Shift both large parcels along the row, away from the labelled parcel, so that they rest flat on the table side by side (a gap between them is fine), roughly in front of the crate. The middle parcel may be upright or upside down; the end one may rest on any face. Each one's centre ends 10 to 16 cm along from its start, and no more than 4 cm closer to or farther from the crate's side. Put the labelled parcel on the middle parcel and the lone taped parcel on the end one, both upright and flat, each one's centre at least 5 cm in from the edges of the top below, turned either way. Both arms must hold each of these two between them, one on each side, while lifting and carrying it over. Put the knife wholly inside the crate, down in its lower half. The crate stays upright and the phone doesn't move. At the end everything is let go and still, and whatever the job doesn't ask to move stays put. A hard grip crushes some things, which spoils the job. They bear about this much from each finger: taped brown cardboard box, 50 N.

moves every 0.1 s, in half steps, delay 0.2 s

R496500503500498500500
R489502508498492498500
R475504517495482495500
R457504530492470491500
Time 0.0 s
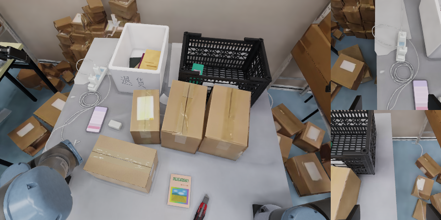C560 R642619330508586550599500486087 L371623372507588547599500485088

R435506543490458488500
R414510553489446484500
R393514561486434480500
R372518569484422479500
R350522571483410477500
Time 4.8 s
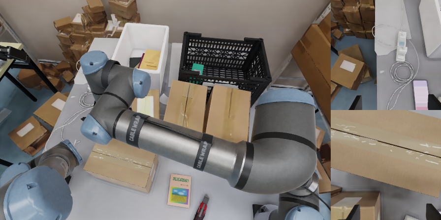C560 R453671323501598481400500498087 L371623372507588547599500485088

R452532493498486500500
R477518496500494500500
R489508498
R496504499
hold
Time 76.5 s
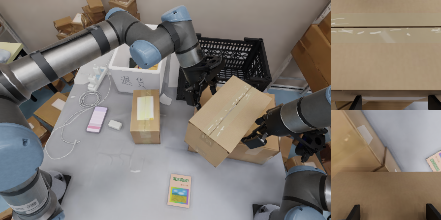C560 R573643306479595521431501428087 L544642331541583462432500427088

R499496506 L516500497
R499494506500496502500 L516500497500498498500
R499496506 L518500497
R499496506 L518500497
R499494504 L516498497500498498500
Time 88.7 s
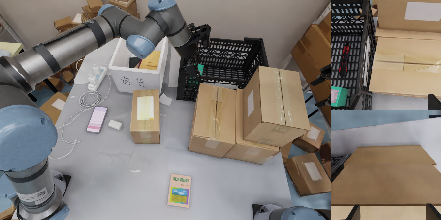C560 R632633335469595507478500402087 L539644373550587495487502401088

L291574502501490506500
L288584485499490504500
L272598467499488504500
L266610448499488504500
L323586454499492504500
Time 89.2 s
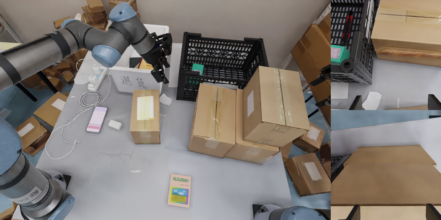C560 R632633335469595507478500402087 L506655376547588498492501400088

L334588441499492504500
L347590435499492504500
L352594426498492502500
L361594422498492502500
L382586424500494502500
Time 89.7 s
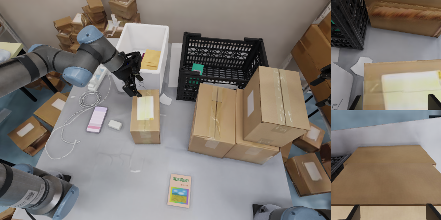C560 R632633335469595507478500402087 L477670369545589499497500400088

L406572434
L434554449500496500500
L459534467
L476520480
L488510490
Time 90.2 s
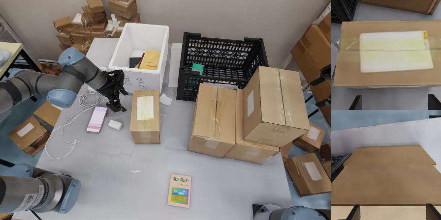C560 R632633335469595507478500402087 L460682359544590500500500400088

L495504495
hold
hold
hold
hold
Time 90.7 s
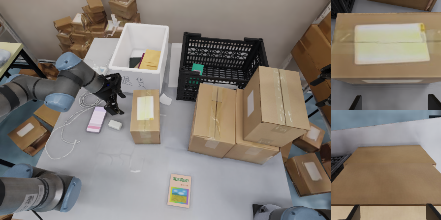C560 R632633335469595507478500402087 L458683357544590501501500400088

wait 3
R470484504498498498500
R408450507497492494500
R344416505495488493500
R331406499497486493500
R363424495497488494500
R409450495497492496500
R450472495
R475486497
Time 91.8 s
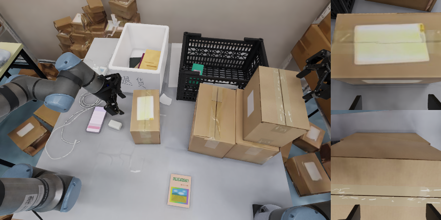C560 R613623335472596504484499401087 L458683357544590501501500400088

R489494498
R494498499
hold
hold
hold
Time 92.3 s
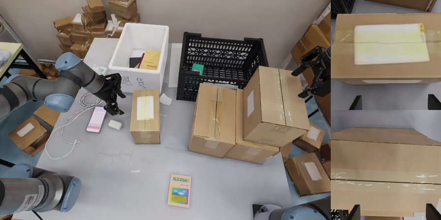C560 R609620335473596503485498401087 L458683357544590501501500400088

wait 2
R490508512
R455528545500498498500
R401560590499494496500
R327600632499490494500
R344590615499492494500
R284624628499488492500
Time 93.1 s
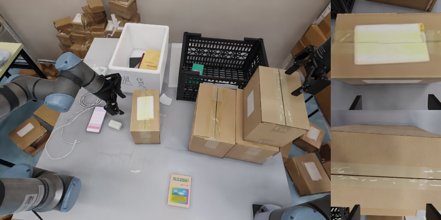C560 R604623340473596502486498401087 L458683357544590501501500400088

R330598591499492494500
R263636595499488494500
R313606567499492496500
R247648561501490494500
R302616539501492496500
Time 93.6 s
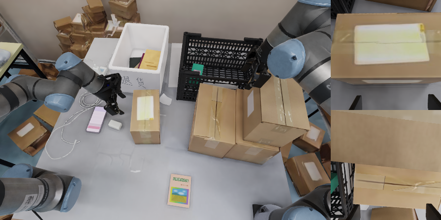C560 R575639357476597500491498400087 L458683357544590501501500400088

R242654524501490494500
R303620510501492496500
R258650490501490496500
R316616485502492498500
R293634468502492498500
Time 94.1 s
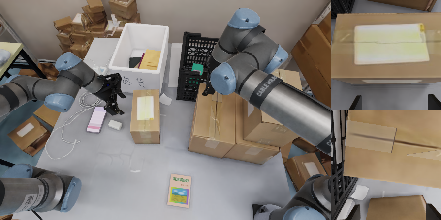C560 R541659364479598500496499400087 L458683357544590501501500400088

R298634454502492498500
R324620453502492498500
R373588463502494498500
R422556474
R459530485
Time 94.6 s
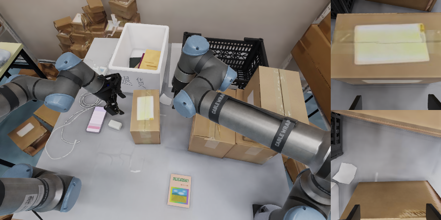C560 R512678360480598500500500400087 L458683357544590501501500400088

R480516492
R491508496
R498504498
hold
hold
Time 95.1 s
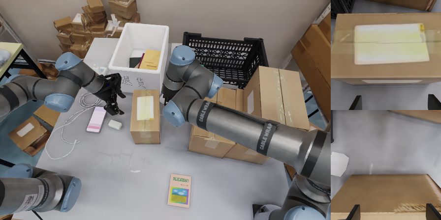C560 R504684357481598500501500400087 L458683357544590501501500400088

R504498501
R504498501
R504498501
R502498502
hold
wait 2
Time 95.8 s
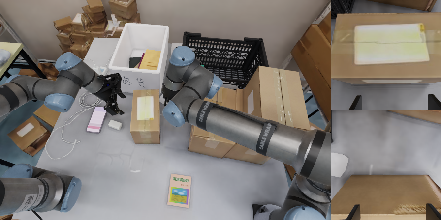C560 R504684357481598500501500400087 L458683357544590501501500400088

hold
R494508499 L504510499
R490520500 L508522500
R490524500 L510526500
R488536500 L512534500
R487542498 L512538500
R487544498 L512540500
R487544498 L512540498
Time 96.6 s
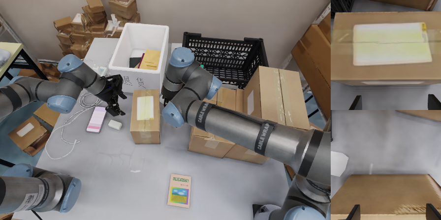C560 R503686357481598500501500400087 L459686357544590501501500400088

R490542500 L510538498
R492540500 L508536499
R494536499 L506532499
R494534499 L506530499
R496532499 L504526499
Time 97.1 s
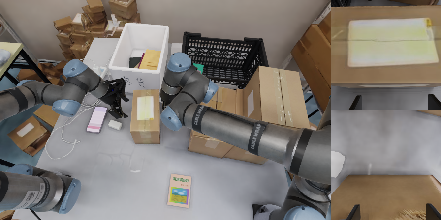C560 R502691357481598500501500400087 L461691357544590501501500400088

R496528499 L504524499
R496526499 L504522499
R496522499 L506520499
R494520499 L506516499
R492518500 L508514499
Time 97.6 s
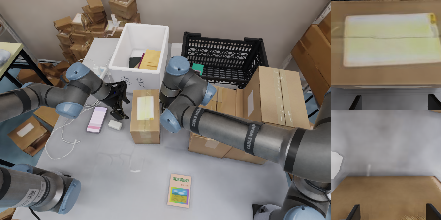C560 R501695357481598500501500400087 L462695357544590501501500400088

R492518500 L508512499
R492516500 L508512499
R492514500 L506512499
R492512500 L506510499
R492512500 L506510499
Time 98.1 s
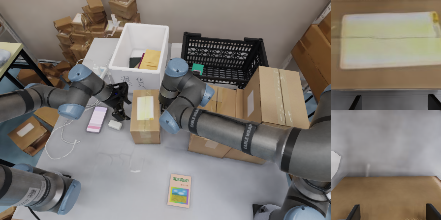C560 R500697357481598500501500400087 L463697357544590501501500400088

R492510500 L506508499
R494510499 L504508499
R494508499 L504506499
R492506500 L506504501
R492506500 L506504501
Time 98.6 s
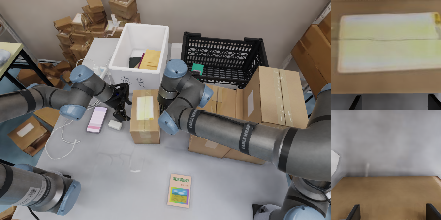C560 R499698357481598500501500400087 L464698357544590501501500400088

R490504500 L508502500
R490504500 L508502500
R488504500 L510500500
R488504500 L510500500
R490504500 L508500500
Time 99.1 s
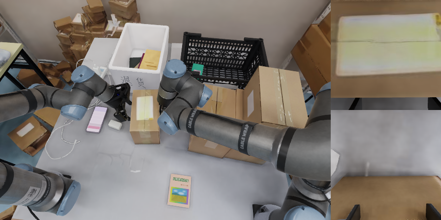C560 R498698357481598500501500400087 L464699357544590501501500400088

R490504500 L508500499
R489504498 L506500499
R489504498 L506500499
R489504498 L506500499
R489504498 L508500499
R491504498 L508500499
R491502498 L508498499
R491502498 L506498499
R491502498 L508500499
R491502498 L508500499
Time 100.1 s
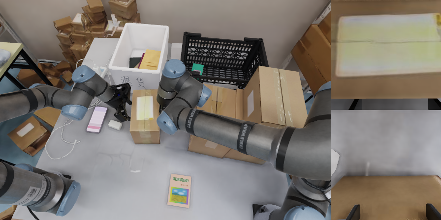C560 R498698357481598500501500400087 L464699357543590501501500400088

R491502498 L508500499
R491502498 L508498499
R491502498 L508498499
R491492498 L508488499
R491482498 L508478499
R495470497 L512466500
R498460498 L514456499
R498456498 L514456499
R504456497500502502500 L518456501500502500500
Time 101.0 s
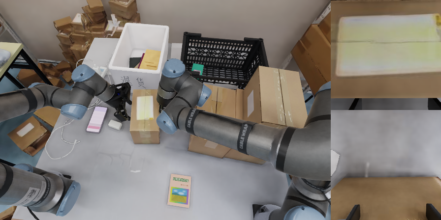C560 R498697357482598499501500400087 L465697357543590500501500400088

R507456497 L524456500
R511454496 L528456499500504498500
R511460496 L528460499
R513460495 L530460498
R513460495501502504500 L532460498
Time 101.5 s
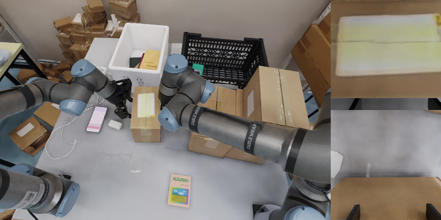C560 R501692357482598499500500400087 L467691357543590500501500400088

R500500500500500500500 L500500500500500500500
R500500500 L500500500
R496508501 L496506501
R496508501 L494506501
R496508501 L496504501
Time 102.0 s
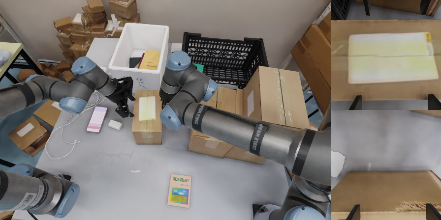C560 R501689357481598500500500400087 L468689357544590500500499400088

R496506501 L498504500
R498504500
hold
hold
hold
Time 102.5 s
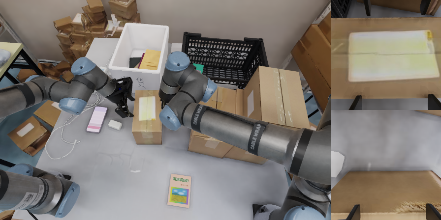C560 R501690357482598500500500400087 L468690357544590500500499400088

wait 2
R504498499500500502500
R508496499501500506500
R514496497502500510500 L490496500
R522496496500502512500 L481492497502502500500
R518508497500502510500 L477498498
R512520498500502508500 L477504498
R508528499 L479512498
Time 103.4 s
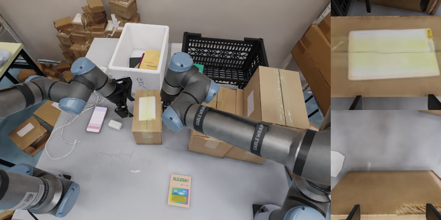C560 R502690357479598500500500400087 L467690357544590499500499400088

R504530499 L484514499
R502530500 L490518500
R500530498 L496522501
R500528498 L498524500
R498526498 L500526500
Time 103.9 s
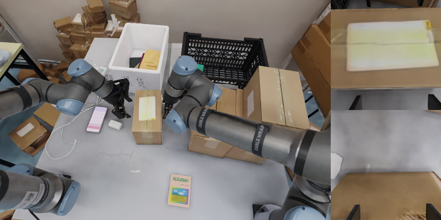C560 R503693357476597500499500400087 L464691357544590500499500400088

R498526498 L502526500
R498524498 L502524500
R498522498 L502522500
R500516498 L502516500
R498512498 L504514499
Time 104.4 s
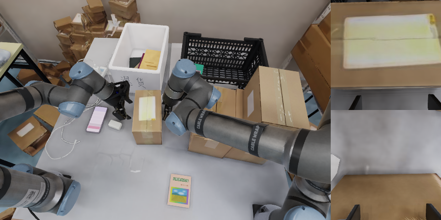C560 R503697357476597500499500400087 L464695357544590500499500400088

R496510499 L506512499
R494508499 L508512499
R494506499 L508510499
R492506500 L508510500
R492504500 L508508500
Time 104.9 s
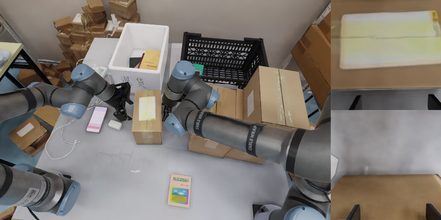C560 R502698356476597500499500400087 L465697357544590500499500400088

R492504500 L508508500
R494502501 L506506501
R494502501 L506506501
R496502501 L504504499
R494502501 L506502501
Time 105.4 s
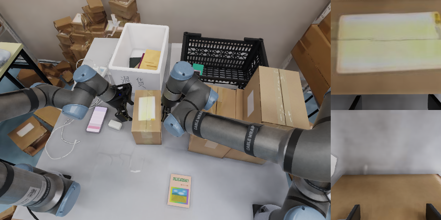C560 R501699356476597500499500400087 L466699357544590500499500400088

R494502499 L506502499
R492500500 L508502499
R492500500 L508500500
R492500500 L510500500
R492500500 L510498500
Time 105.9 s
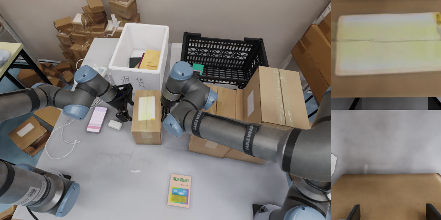C560 R500699357476597500499500400087 L467699357544590500500500400088

R490500500 L512498500
R489500498 L512498500
R489500498 L510498500
R489500498 L510498498
R489500498 L512498500
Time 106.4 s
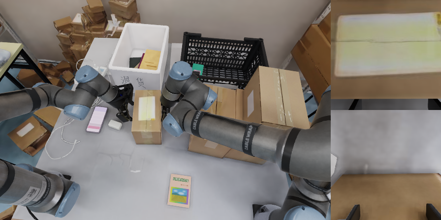C560 R500699357476597500499500400087 L467699357543590500500500400088

R489500498 L512498500
R489498498 L512498500
R489498498 L512498500
R489498498 L514498499
R491498498 L512498500
R489498498 L512496500
R489498498 L512496498
R489498498 L512498500
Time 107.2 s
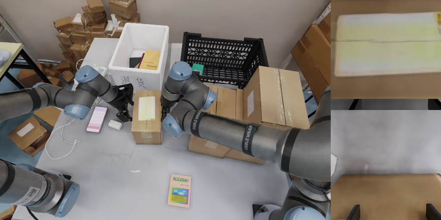C560 R500699357477597500499500400087 L467699357543590500500500400088

R491498498 L512498500
R489498498 L512496500
R489498498 L512496500
R489498498 L512498500
R489498498 L512498500
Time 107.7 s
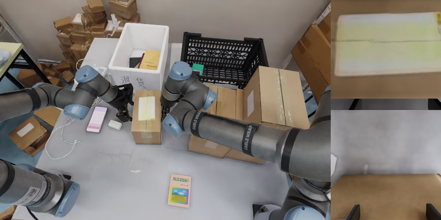C560 R500699357477597500499500400087 L467699357543590500500500400088

R489498498 L512496500
R489498498 L512496500
R489498498 L512498500
R491498498 L514498499
R491496498 L512496500
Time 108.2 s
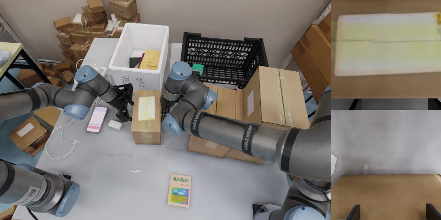C560 R500699357477597500499500400087 L467699357543590500500500400088

R489496498 L512496500
R489496498 L512496500
R489496498 L514498499
R489496498 L512498500
R489496498 L512496500
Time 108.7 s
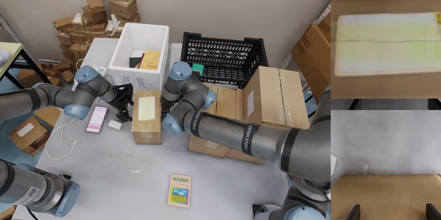C560 R500700357477597500499500400087 L467699357543590500500500400088

R489496498 L512496500
R489496498 L512496500
R489496498 L512496500
R489496498 L512496500
R489496498 L510496500
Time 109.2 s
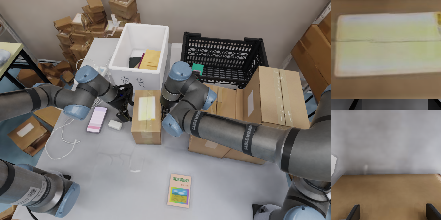C560 R500700357477597500499500400087 L467700357543590500500500400088

R489496498 L512496500
R489496498 L512498500
R489496498 L512496500
R489496498 L512496500
R489496498 L512496500
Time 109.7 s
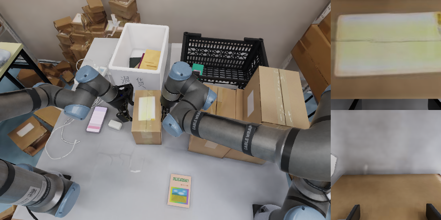C560 R500700357477597500499500400087 L467700357543590500500500400088

R489496498 L514498499
R489496498 L512498500
R489496498 L512496500
R489496498 L510496500
R489496498 L512496500
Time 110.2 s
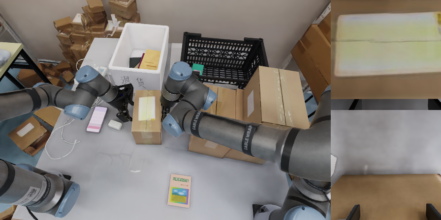C560 R500700357477597500499500400087 L467700357543590500500500400088

R489496498 L512498500
R489496498 L512496500
R489496498 L510496500
R489496498 L510496500
R489496498 L512498500
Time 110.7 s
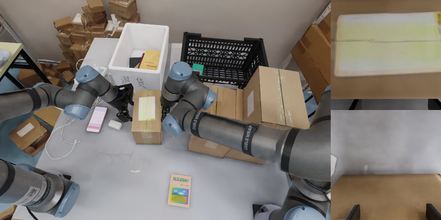C560 R500700357477597500499500400087 L467699357543590500500500400088

R489496498 L512498500
R489496498 L512496500
R489496498 L510496500
R489496498 L512496500
R489496498 L512498500
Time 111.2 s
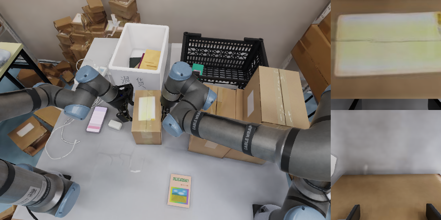C560 R500700357477597500499500400087 L467699357543590500500500400088

R490496500 L512498500
R489496498 L510496500
R489496498 L510496500
R489496498 L512496500
R489496498 L512496500
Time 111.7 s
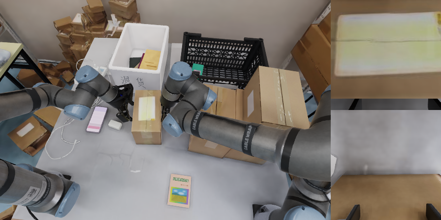C560 R500700357477597500499500400087 L467699357543590500500500400088

R489496498 L512496500
R489496498 L510496500
R489496498 L512496500
R490496500 L512498500
R490496500 L512498500
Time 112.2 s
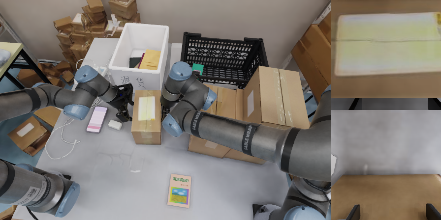C560 R500700357477597500499500400087 L467699357543590500500500400088

R490496500 L512496500
R489496498 L510496500
R489496498 L510496500
R489496498 L512496500
R489496498 L512496500
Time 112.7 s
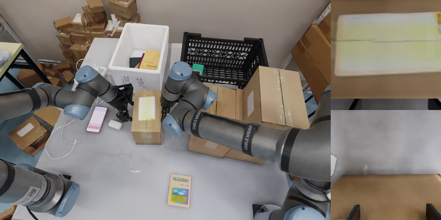C560 R500700357477597500499500400087 L467699357543590500500500400088

R489496498 L512496500
R489496498 L512496500
R489496498 L512496500
R489490498 L512490500
R489482498 L512482500
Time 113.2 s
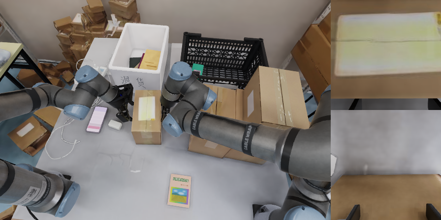C560 R500700357477597500499500400087 L467700357543590500500500400088

R489476498 L510476500
R489468498 L512470500
R490466500 L512468500
R488464500 L510466500
R488468500 L510472500
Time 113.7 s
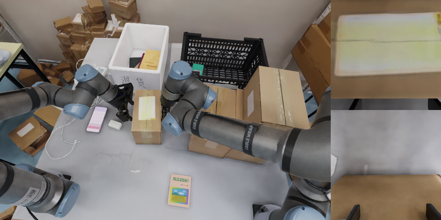C560 R501698357477597500499499400087 L467698357543590500500500400088

R487474498 L510478500
R487480498 L510484500
R487486498 L510488500
R487488498 L510490500
R487488498 L508490500
